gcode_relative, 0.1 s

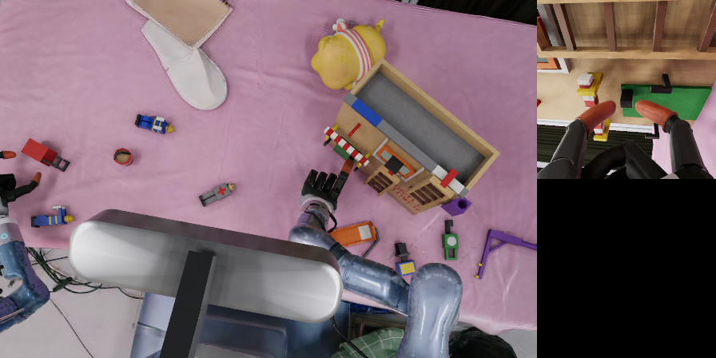R 480 -158 98, 96 -26 9, 9 -2 -100, 21, tips 28 105 113, 23 122 138, 4 69 73, -14 77 67, -32 79 67. L 345 538 45, 79 -33 -51, 43 90 9, 61, tips -17 83 130, -4 137 152, 7 71 81, 25 77 72, 45 80 77. Camera 228 -36 1111, 18 4 -98, 20 -98 0

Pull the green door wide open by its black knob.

T1 G91 G1 X1.1 Y-0.5 Z0.5 A0.0 B0.0 C0.0 S26.7
T2 G91 G1 X0.0 Y0.0 Z0.0 A0.0 B0.0 C0.0 S68.0
